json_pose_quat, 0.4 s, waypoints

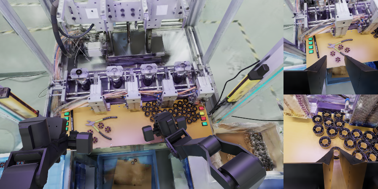R 402 -92 34, 65 13 -75, 20 -98 0, 9. L 330 240 233, 61 -8 -79, -14 -99 0, 31. Camera 149 22 832, 45 -5 -89, -9 -100 1
{"right": {"position": [0.402, -0.092, 0.034], "rotation": [0.033, -0.930, -0.094, -0.353], "gripper": 0.009}, "left": {"position": [0.330, 0.240, 0.233], "rotation": [0.021, 0.944, -0.066, 0.322], "gripper": 0.031}}

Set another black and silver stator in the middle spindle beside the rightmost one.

{"right": {"position": [0.402, -0.092, 0.020], "rotation": [0.035, -0.930, -0.095, -0.353], "gripper": 0.036}}
